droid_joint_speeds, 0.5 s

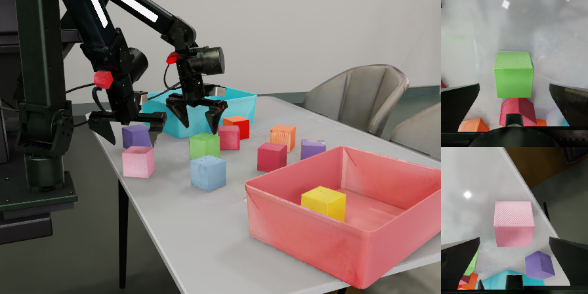R joints 47 90 36 -10 -3 -9, 209 -21 89, 23 37 -90, -82 57 2, 97. L joints -32 130 98 -51 -14 -58, 401 35 90, 21 10 -97, -43 90 0, 97. Camera -32 -1060 415, 39 87 -31, 91 -41 0

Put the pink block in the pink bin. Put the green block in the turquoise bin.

[0.00, 0.00, 0.00, 0.00, 0.00, 0.00, 0.00, 0.00, 0.00, -0.01, 0.00, 0.00, 0.00, 0.01]
